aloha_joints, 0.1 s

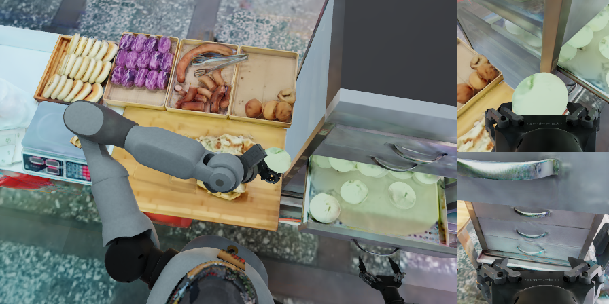R joints -108 64 85 113 14 -26 -66, 305 -459 165, 75 31 -58, 39 -92 1, 102. L joints 138 43 -110 -131 -146 26 -59, 423 -2 337, 53 -36 -77, -56 -83 0, 92. Camera 95 13 1254, 31 14 -94, 42 -91 0
[2.401, 0.758, -1.920, -2.279, -2.546, 0.447, -1.029, 0.91, -1.887, 1.116, 1.478, 1.977, 0.246, -0.454, -1.151, 1.00]

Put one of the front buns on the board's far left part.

[2.371, 0.694, -1.857, -2.315, -2.542, 0.389, -1.055, 0.89, -1.887, 1.116, 1.478, 1.977, 0.246, -0.454, -1.151, 1.00]
